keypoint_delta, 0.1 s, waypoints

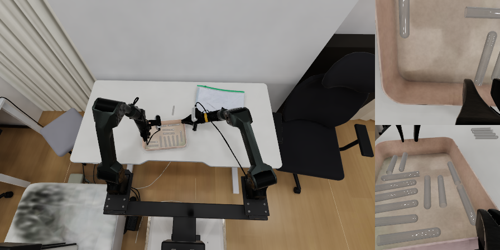R -35 1052 580, -94 35 2, 3 1 100, 4. L -245 1041 484, 2 100 -5, 19 -5 -98, 20. Camera 1106, -1 88 47, 100 1 0

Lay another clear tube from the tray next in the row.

R501504498502507504502507495 L515508484494500505506499498
